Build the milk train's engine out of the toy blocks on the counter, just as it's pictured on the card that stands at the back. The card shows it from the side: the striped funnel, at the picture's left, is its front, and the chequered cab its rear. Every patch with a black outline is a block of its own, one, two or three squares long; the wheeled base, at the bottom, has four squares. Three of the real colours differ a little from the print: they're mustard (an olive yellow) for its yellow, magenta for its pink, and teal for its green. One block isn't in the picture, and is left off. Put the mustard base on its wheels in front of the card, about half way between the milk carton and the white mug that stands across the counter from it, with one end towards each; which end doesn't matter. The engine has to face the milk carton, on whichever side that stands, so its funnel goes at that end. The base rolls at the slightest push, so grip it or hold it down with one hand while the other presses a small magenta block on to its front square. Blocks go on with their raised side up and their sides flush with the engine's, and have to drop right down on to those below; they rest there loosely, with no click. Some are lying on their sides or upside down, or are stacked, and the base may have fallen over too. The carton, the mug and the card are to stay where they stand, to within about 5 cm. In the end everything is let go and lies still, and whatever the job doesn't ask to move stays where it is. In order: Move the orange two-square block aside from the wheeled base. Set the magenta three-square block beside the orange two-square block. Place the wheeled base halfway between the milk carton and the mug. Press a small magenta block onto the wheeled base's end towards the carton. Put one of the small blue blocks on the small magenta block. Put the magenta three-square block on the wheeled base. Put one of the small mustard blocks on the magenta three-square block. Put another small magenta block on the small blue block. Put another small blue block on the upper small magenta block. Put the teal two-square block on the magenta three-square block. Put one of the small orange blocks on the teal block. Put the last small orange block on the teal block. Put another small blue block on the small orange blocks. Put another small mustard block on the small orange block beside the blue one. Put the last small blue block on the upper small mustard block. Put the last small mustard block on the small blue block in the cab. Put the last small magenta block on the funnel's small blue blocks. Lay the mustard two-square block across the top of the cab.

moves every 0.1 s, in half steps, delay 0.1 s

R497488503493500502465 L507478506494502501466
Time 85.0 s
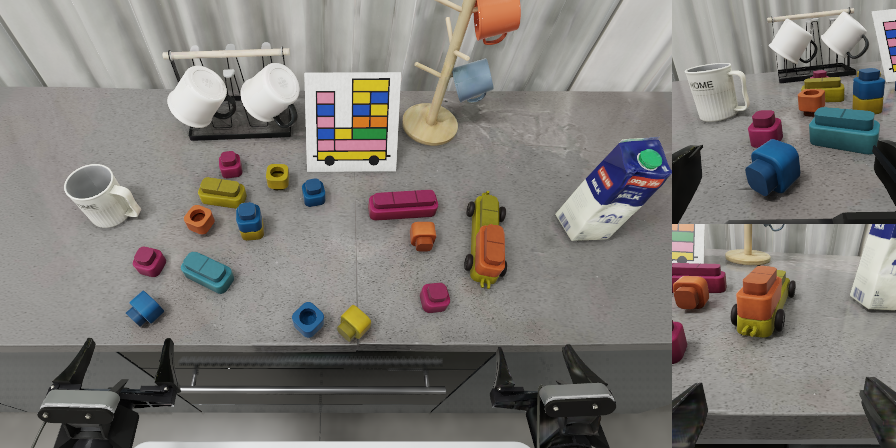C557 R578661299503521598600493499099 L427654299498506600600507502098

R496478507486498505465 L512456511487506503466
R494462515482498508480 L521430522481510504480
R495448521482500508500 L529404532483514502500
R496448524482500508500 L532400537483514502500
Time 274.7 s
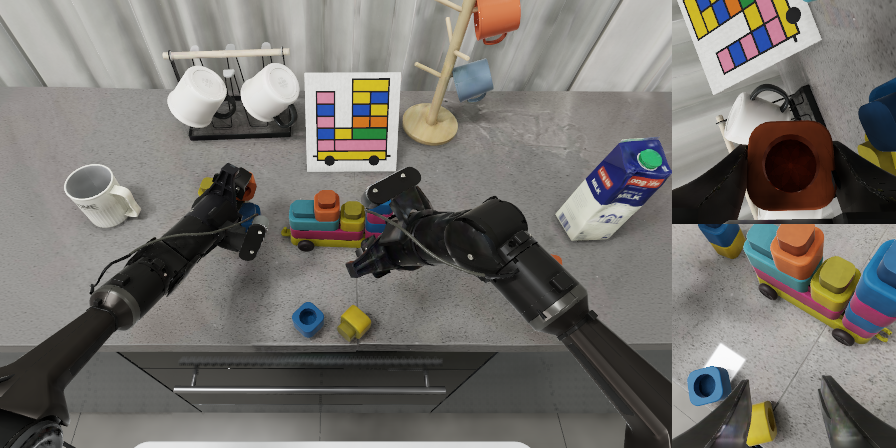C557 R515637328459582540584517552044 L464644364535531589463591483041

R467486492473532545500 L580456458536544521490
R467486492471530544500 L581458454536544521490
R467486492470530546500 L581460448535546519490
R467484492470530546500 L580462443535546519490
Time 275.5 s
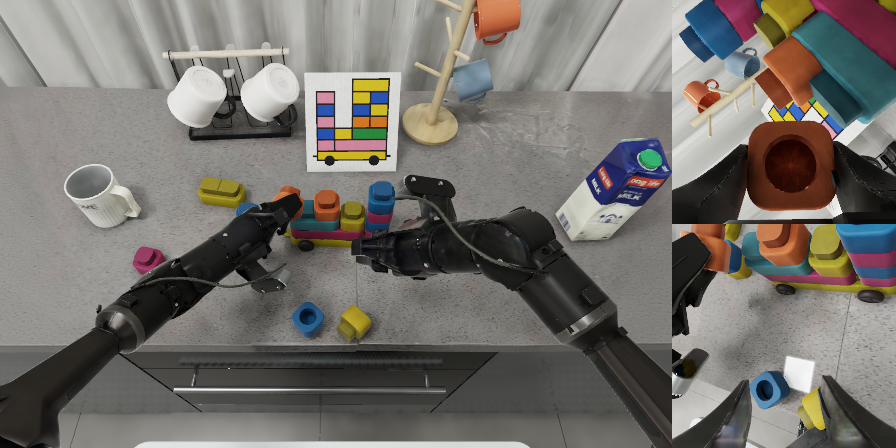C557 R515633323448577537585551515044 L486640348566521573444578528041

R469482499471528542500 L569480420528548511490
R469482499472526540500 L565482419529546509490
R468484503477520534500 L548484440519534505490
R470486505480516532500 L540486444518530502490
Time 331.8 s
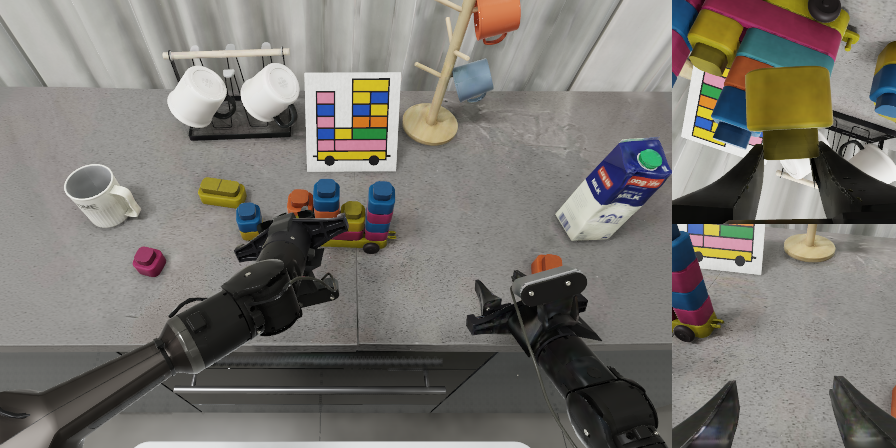C557 R562643320483545588598497521059 L486635343507554584405528489024

L475440525528516546490
L475444527528516546490
L481458526523510534490
L488472524517506523490
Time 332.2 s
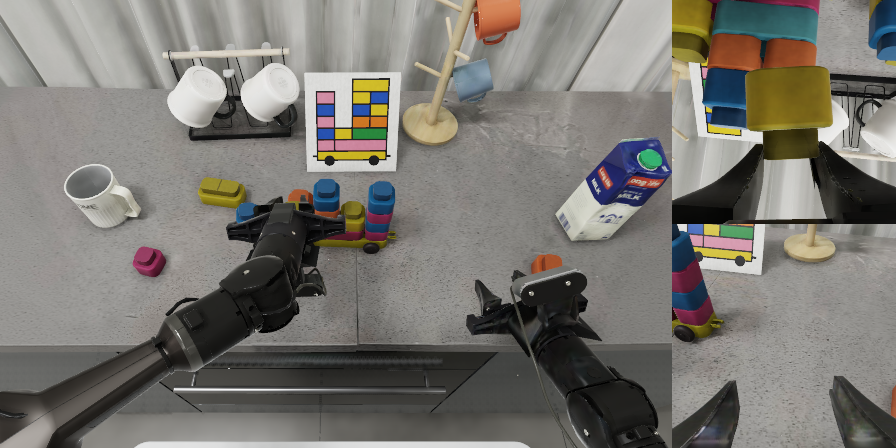C557 R562643320483545588598497521059 L484631346505548588400508501024

L493482521513504515490
L495490521511502513490
L495492521511502513490
L495494521511502513490
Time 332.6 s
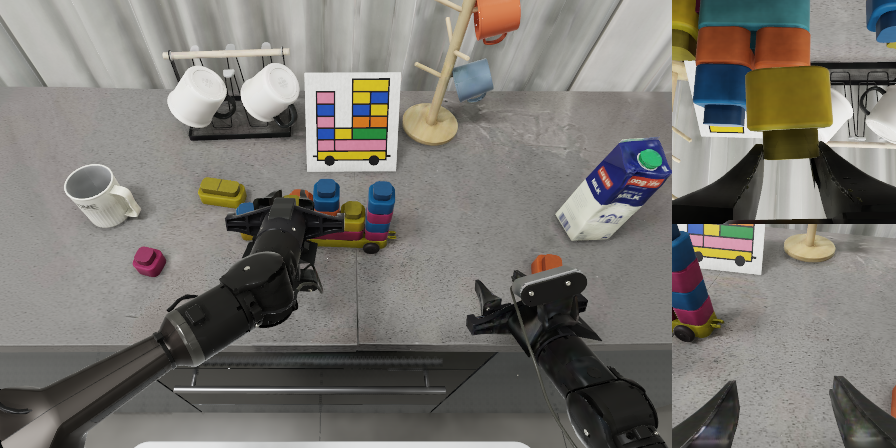C557 R562643320483545588598497521059 L484631348505546588400505503024

L495494519510500511490
L494490515510500509490
L491488510510500509490
L490484508511498507490
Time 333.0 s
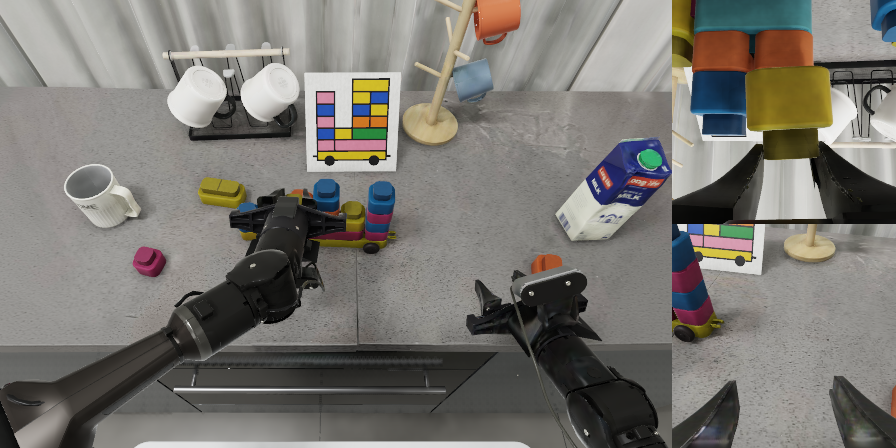C557 R562643320483545588598497521059 L485632350505546589400504504024

L488484507509498506490
L488486505508498508490
L488486505508498508490
L490488506506498508490
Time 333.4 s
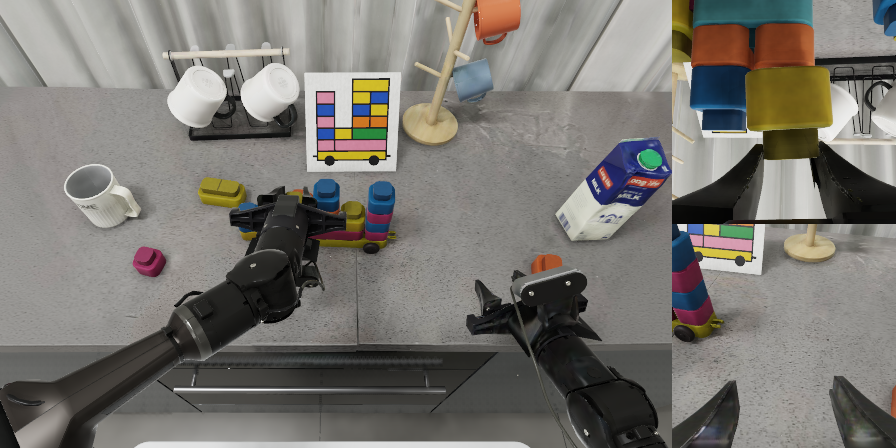C557 R562643320483545588598497521059 L485631350505544590400502504024

L491492502503498505490
L492496500
L494498501
L496498501
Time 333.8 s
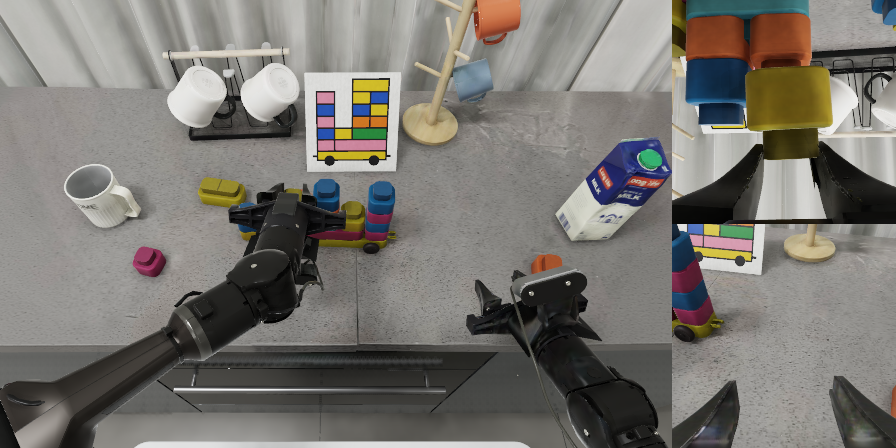C557 R562643320483545588598497521059 L484631351505543590400501504024

L496498501
hold
hold
hold
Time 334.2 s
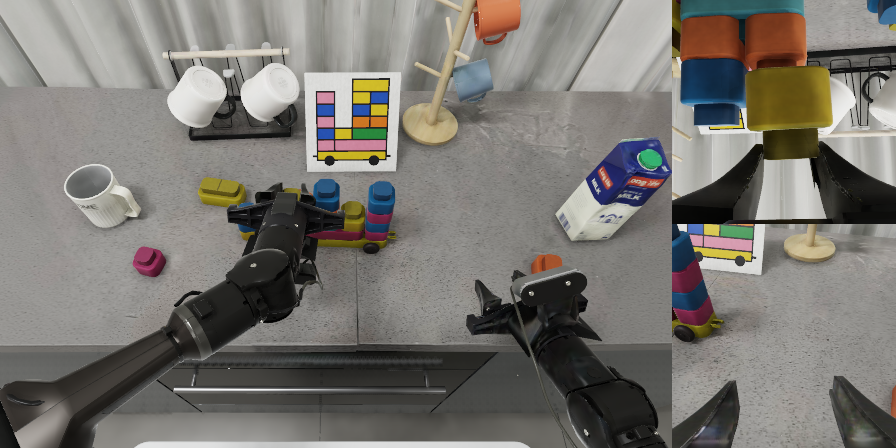C557 R562643320483545588598497521059 L484631351504543590400500504024

hold
L504496515
L505496530
L507496537500500500490
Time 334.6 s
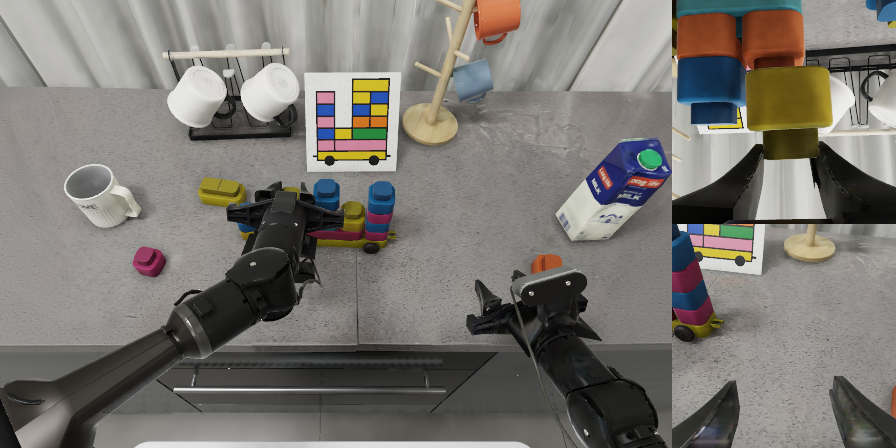C557 R562643320483545588598497521059 L483630353503542591400499503024

L509500529
L513502524496502499490
L516500520
L514498520
